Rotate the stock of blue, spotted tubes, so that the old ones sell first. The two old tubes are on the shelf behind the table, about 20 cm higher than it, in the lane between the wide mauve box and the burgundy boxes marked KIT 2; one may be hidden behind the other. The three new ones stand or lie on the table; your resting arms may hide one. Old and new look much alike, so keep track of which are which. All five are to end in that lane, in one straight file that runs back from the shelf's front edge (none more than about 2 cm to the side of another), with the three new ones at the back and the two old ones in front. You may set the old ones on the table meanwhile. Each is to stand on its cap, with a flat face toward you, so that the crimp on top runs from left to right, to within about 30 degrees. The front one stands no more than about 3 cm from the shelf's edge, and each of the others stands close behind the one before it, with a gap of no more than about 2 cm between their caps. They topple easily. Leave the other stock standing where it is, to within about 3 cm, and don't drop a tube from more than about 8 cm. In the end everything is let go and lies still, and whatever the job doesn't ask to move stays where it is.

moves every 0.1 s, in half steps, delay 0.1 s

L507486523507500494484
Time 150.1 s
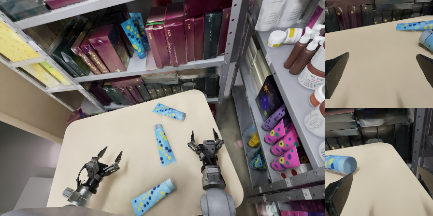C555 R511663319501527596600499500088e511639154 L405660303532524592594500467088e358610154

L516474545512498490484
L519470557512498490488e480560544
L520472559510498491500e473560550
L524472558508500493500
L524472558507498496500
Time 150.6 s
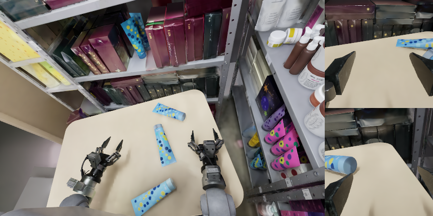C555 R511663319501527596600499500088e511639154 L409654316532514594595496468073e356622163

L522470558505496496500
L522468558505496496500e496558557
L522466558503498497500e490556564
L525468557503498497500
L523462556
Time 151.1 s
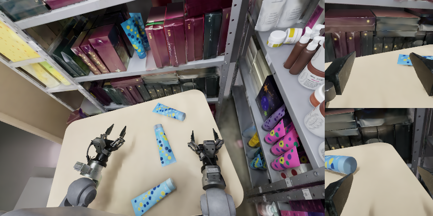C555 R511663319501527596600499500088e511639154 L414647331529510595596495471073e357637176

L523464556501496498500e507552567
L521462556e503550574
L527460555504498499500
L522462554
L522462554500496500500
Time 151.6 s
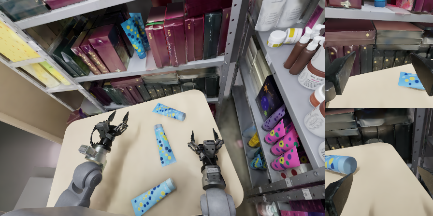C555 R511663319501527596600499500088e511639154 L420638344526509596596494474073e361649194

L522458558e514540594
L527452561500496500500e508536604
L531442574499494502500
L540432584498492501500
L540424590498492501500e556522659
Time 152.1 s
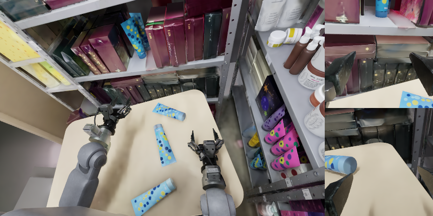C555 R511663319501527596600499500088e511639154 L426627362520513597598495480073e367656222

L540426590497492503500e506492688
L535426590493490506500
L537428587492488509500
L523446562495490512500e460418665
L515470535496496507500e481446589
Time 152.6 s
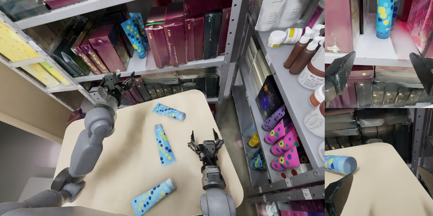C555 R511663319501527596600499500088e511639154 L434611382510520597599497490073e366650263

L506490519495496506500
L503492516
L508496514496498501500e496474535
L507498515494496502500e493468540
L503488516497496505500
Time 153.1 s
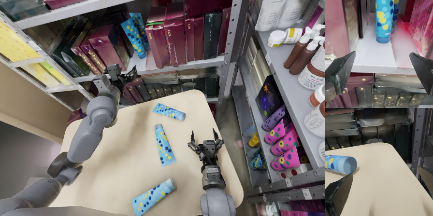C555 R511663319501527596600499500088e511639154 L435610386507525597600499494073e364642276

L503494510
L501500504e490482516
Le487484512
hold
hold
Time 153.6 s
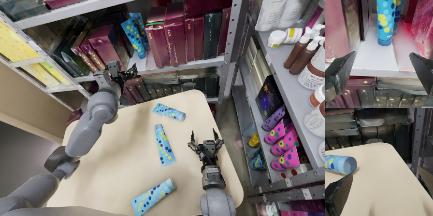C555 R511663319501527596600499500088e511639154 L435609387506525597600500494073e363637281

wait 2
L505510524
L507518546
L509524558e489464533
L509522558e486456538
L505520559
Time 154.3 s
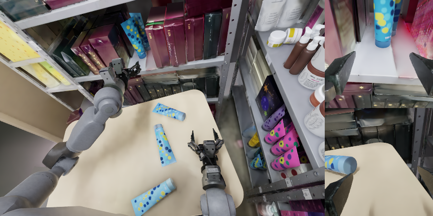C555 R511663319501527596600499500088e511639154 L437613397506525597600500494073e362633285

L507522558
L507524558e503468530
L507520558e503464532
L502516562
L504518561
